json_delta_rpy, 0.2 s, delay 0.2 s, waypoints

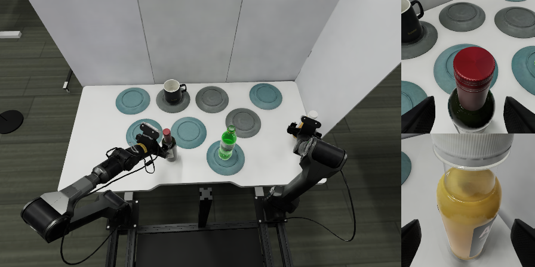R 337 -494 105, 75 -40 -53, -47 -88 0, 85. L 237 137 199, 63 -47 -62, -60 -80 0, 62. Camera -197 16 1032, 49 -3 -87, -3 -100 2

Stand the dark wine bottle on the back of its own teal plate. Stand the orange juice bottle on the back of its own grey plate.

{"right": {"position": {"x": 23.1, "y": -14.1, "z": 2.0}, "rotation": {"roll": -0.7, "pitch": -1.8, "yaw": 0.4}, "grip": 0.35}, "left": {"position": {"x": 19.3, "y": -15.3, "z": 8.4}, "rotation": {"roll": -1.8, "pitch": -2.0, "yaw": 0.0}, "grip": 0.12}}
